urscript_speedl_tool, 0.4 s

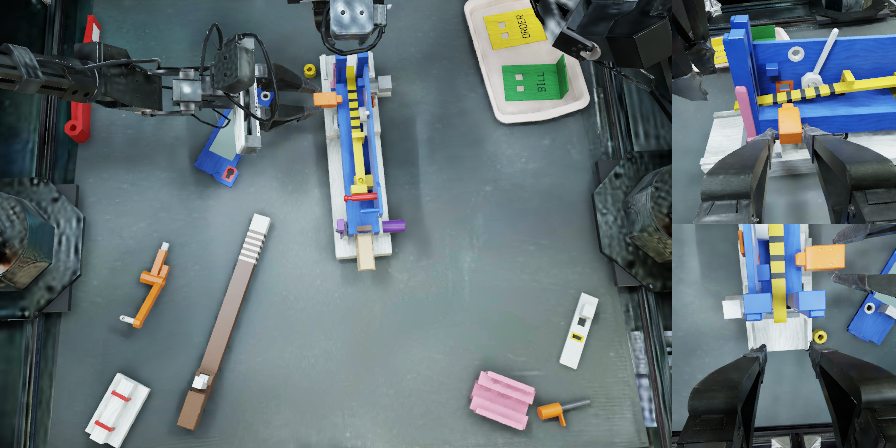R 10 749 447, 0 95 -30, -100 -2 -5, 29. L -38 779 371, 96 28 9, 8 6 -100, 17. Camera 874, -1 97 24, 100 1 0

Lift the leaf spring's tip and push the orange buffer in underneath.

speedl(in_tool([-0.004, 0.002, 0.019, 0.02, 0.02, -0.05]), a=5) # right
rq_move(131) # right
speedl(in_tool([0.000, 0.000, 0.000, 0.00, 0.00, 0.00]), a=5) # left
rq_move(255) # left
